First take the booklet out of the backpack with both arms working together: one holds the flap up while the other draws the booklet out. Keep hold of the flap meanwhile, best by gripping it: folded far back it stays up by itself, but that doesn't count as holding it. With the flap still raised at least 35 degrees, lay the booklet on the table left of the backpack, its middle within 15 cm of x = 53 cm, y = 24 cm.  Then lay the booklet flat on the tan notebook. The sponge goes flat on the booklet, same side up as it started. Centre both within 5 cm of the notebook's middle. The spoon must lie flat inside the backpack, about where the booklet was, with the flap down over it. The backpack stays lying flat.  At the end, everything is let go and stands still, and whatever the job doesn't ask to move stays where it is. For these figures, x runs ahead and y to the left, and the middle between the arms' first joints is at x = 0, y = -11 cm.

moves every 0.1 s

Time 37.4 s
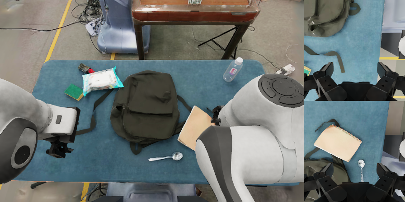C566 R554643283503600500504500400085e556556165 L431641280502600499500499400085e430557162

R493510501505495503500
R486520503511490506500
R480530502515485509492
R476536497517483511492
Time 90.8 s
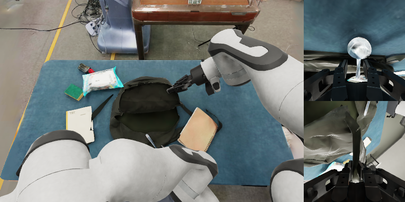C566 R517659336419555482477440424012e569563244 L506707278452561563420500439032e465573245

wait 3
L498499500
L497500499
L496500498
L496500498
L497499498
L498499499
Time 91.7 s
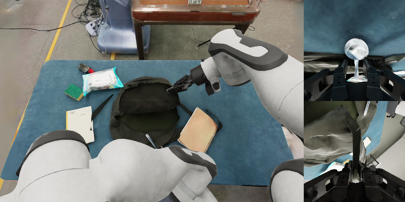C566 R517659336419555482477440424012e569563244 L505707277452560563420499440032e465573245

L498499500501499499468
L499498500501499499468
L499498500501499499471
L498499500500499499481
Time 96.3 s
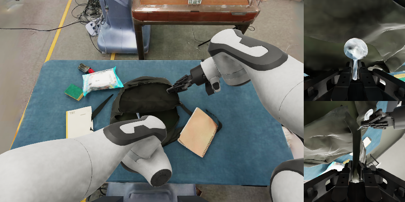C566 R517659336418555482477440424012e569563244 L485696304477573564406500466008e442556230

L491508528499506499493
L491514529499504500493
L493520529500504500493
L495525530500503500493
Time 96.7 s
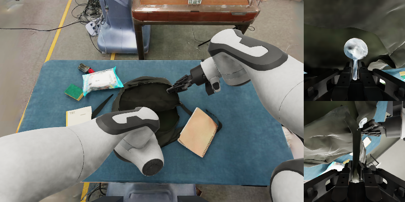C566 R517659336418555482477440424012e569563244 L482696312479572566405500470008e439558234

L494528530501502500493
L494529527
L495528525
L498526520
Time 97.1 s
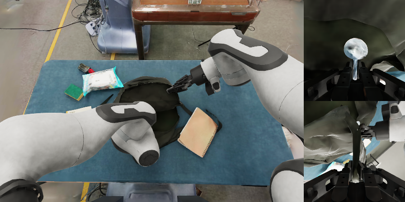C566 R517659336418555482477440424012e569563244 L479702319480572566404499471008e437562242

L500524516
L501521512
L501518509
L501515506
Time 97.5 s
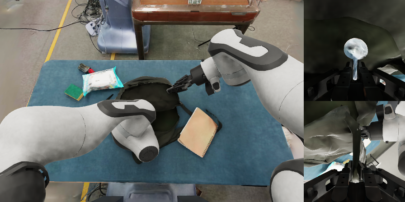C566 R517659336418555482477440424012e569563244 L479705322480573565404499472008e436565246

L501512505
L501510504502499500519
L500508504502499500519
L500508504502500500517
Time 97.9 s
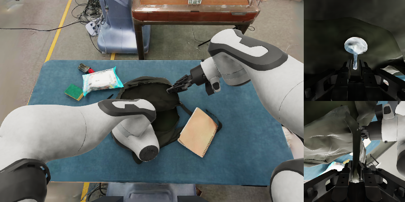C566 R517659336418555482477440424012e569563244 L479706322480573565404499472022e436565247

L500508503502500500509
L500508502
L501507501
L502504501
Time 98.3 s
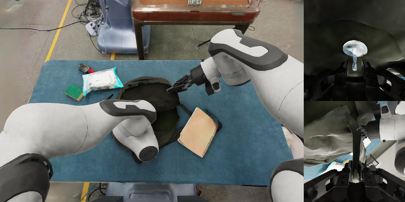C566 R517659336418555482477440424012e569563244 L479708323480572566404499471027e436567249

L502501501
L502499500
L501498500
L500498500
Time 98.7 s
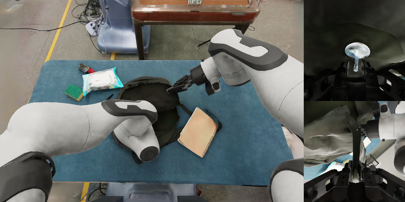C566 R517659336418555482477440424012e569563244 L480708323480572566404500471027e436567250

L499498500
L498498500
L500492493
L502485486
L504478477
L504472468
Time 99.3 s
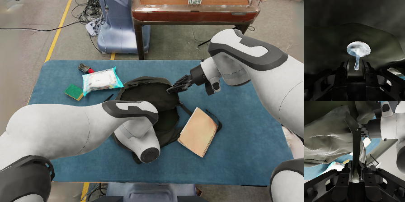C566 R517659336418555482477440424012e569563244 L481706322480572567404500472027e437565247

L502464454
L500459444
L497455436
L494452433
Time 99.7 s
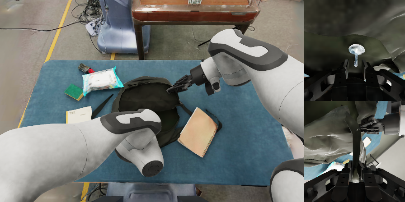C566 R517659336418555482477440424012e569563244 L484698308481573566404501471027e440558234

L492462450
L489473467
L489485482
L490495489
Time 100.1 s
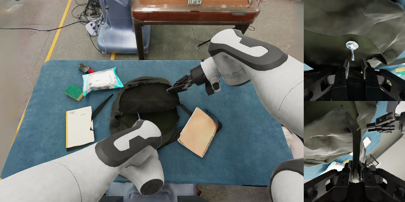C566 R517659336418555482477440424012e569563244 L483689300481570568404501472027e443552217

L493500491497499500500
L495502491497499500500
L496501493
L496499496
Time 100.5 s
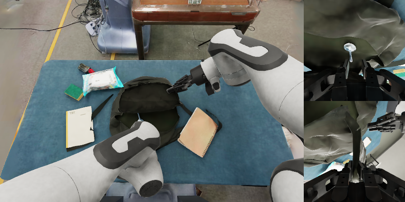C566 R517659336418555482477440424012e569563244 L482690298480572567404501471027e443552216

L498498499
L499498500
hold
hold
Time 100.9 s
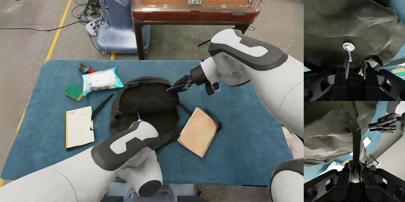C566 R517659336418555482477440424012e569563244 L481690298480572567404500471027e443551215

hold
hold
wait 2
L488492499493495498500
L475484497487490496500
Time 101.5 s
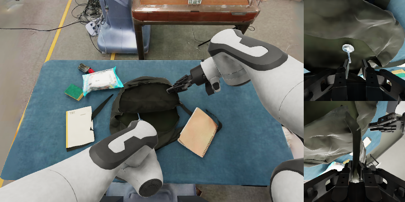C566 R517659336418555482477440424012e569563244 L480690297479575563405499468027e443551213

L476483500490491496500
L469475502490490496500
L465474497487488495500
L473480495490491496500
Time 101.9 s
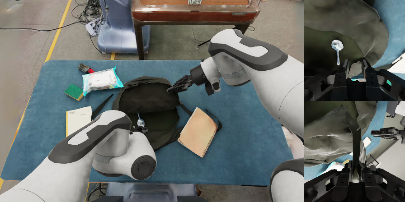C566 R517659336418555482477440424012e569563244 L472684298475584548410498457027e442550204

L470479495490490496500
L469479492488488495500
R501510489504500501490 L470482491488486494500
R502520478509500503490 L470484492489485495500
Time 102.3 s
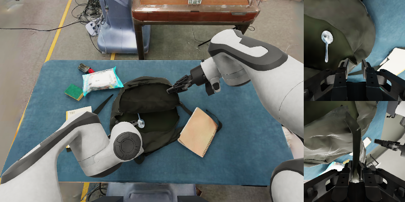C566 R517659335418555482477440423012e569563244 L464679298476590536416499446027e440549196

R503524472511500503490 L475489491491487496500
R502529466514501504490 L478494491491487496500
R501530463516501504490 L479496492492485496500
R499526466516502503490 L481498494492486497500
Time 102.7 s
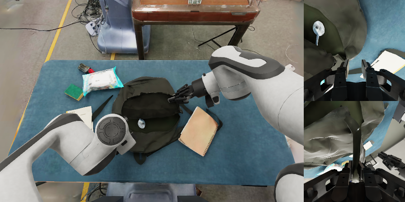C566 R519670328416552487481450416012e570562242 L455675297477594525426500433027e438549192

R499527464518502502490 L481498496493484496500
R498527463520502502490 L481499498493482495500
R497522468517502501490 L484499499494484496500
R497520467519501500490 L482500500494482495500
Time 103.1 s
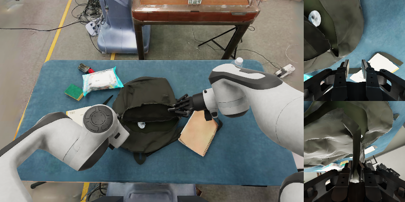C566 R519679320414551497483465408012e570560239 L449674297479596518438501421027e436549192

R497518467522501500490 L479500500493479494500
R497515467525501499490 L475501501492476493500
R497513465526501498490 L472502502492473493500
R497510465526501498490 L471503503492472493500
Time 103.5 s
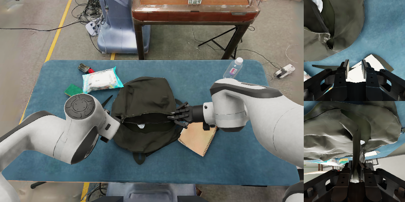C566 R518684313413548510483489402012e568558236 L441673297484598509457502410027e435549193

R498507466526501497490 L472504503492472493500
R499507468526502496490 L474506503491472493500
R499508469526502496490 L475506503491471493500
R500510471526502496490 L476507503491471493500
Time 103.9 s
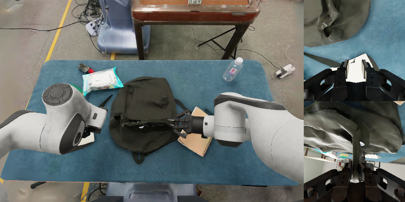C566 R517686306413544523483516403012e566556232 L433673298491600501482500402027e433549196

R500512472526502496490 L476507503491471493500
R501512476526503497490 L476507502491471493500
R501511480527504498490 L476508502491471493500
R501510487527505498490 L477508501491471493500
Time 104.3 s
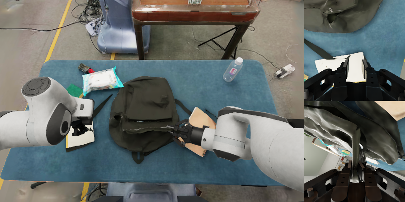C566 R517689300414538535482543411012e567556232 L425673299500600496509496401027e432549200

R501511492526506499490 L477508500491471493500
R500511500525508499490 L478509500490472493500
R500510507524510500490 L478509500490472493500
R501508507517508500490 L479510500490471494500
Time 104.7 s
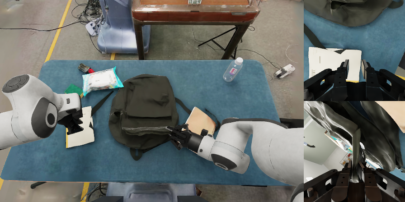C566 R515691300417528548478563426012e572559236 L418674299510599493535490407027e430549204

R503507505510506500490 L479510500490471494500
R505504503505505500490 L480510499490471493500
R505502504502504500490 L480510498490471493500
R505500504501504500490 L480511498490471493500
